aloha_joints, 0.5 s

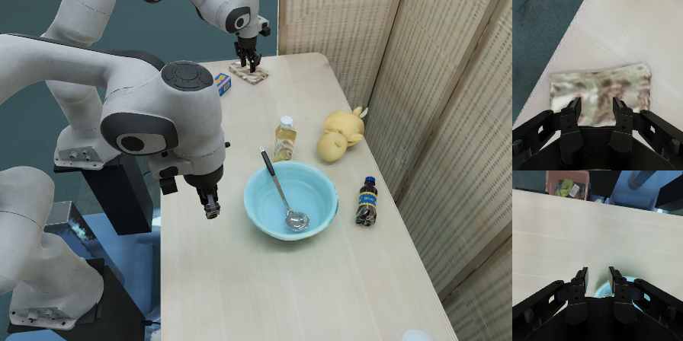R joints -5 -32 9 -147 5 115 123, 372 -223 307, 0 0 -100, -20 98 0, 30. L joints 24 39 12 -104 -11 143 -40, 536 623 29, 1 2 -100, 60 -80 -1, 45. Camera 418 -664 962, 7 62 -78, 99 -12 0
[0.415, 0.684, 0.203, -1.815, -0.188, 2.501, -0.704, 0.53, -0.093, -0.566, 0.154, -2.571, 0.089, 2.010, 2.152, 0.35]

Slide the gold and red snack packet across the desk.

[0.496, 0.734, 0.194, -1.737, -0.207, 2.449, -0.614, 0.53, -0.093, -0.566, 0.154, -2.571, 0.089, 2.010, 2.152, 0.35]
